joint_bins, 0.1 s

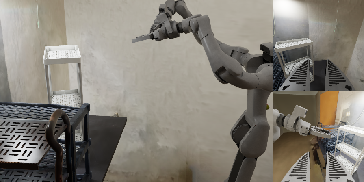R joints 21 -59 -54 -76 50 -60 78, 337 -155 631, 36 85 -38, 92 -39 0, 54. L joints -14 30 49 -91 -124 55 63, 458 -18 629, 87 -37 -31, -39 -92 0, 54. Base. Camera 548 1725 969, -5 -94 -34, -100 5 0

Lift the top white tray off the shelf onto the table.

128 128 128 128 128 128 128 113 128 128 128 128 128 128 128 113 132 126 129
